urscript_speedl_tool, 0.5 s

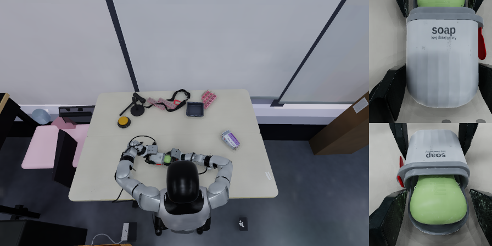R -103 1111 429, -90 42 13, 15 2 99, 65. L -170 1110 436, 59 80 -9, -12 -3 -99, 67. Camera 1133, 0 85 52, 100 0 0

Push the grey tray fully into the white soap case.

speedl(in_tool([-0.016, -0.001, -0.045, 0.00, 0.00, -0.01]), a=5) # right
rq_move(52) # right
speedl(in_tool([0.000, 0.000, 0.000, 0.00, 0.00, 0.00]), a=5) # left
rq_move(173) # left
